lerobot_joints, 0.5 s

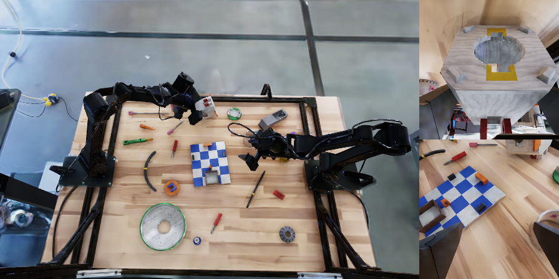R joints -8 72 26 4 12 23, 81 -143 90, 31 67 -68, 83 -53 -15, 80. L joints 41 119 71 -1 17 -162, 295 36 60, 19 -67 -72, 96 28 0, 80. Camera -314 6 1024, 42 0 -91, 1 -100 1
{"right_j1.pos": -7.9, "right_j2.pos": 72.0, "right_j3.pos": 25.5, "right_j4.pos": 3.6, "right_j5.pos": 11.7, "right_j6.pos": 22.5, "right_grip.pos": 100, "left_j1.pos": 41.3, "left_j2.pos": 118.6, "left_j3.pos": 71.4, "left_j4.pos": -1.0, "left_j5.pos": 16.6, "left_j6.pos": -161.7, "left_grip.pos": 100}

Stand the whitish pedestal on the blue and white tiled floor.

{"right_j1.pos": -7.9, "right_j2.pos": 73.8, "right_j3.pos": 26.6, "right_j4.pos": 3.3, "right_j5.pos": 11.9, "right_j6.pos": 22.6, "right_grip.pos": 100, "left_j1.pos": 40.8, "left_j2.pos": 120.4, "left_j3.pos": 72.7, "left_j4.pos": -0.2, "left_j5.pos": 16.4, "left_j6.pos": -162.1, "left_grip.pos": 100}
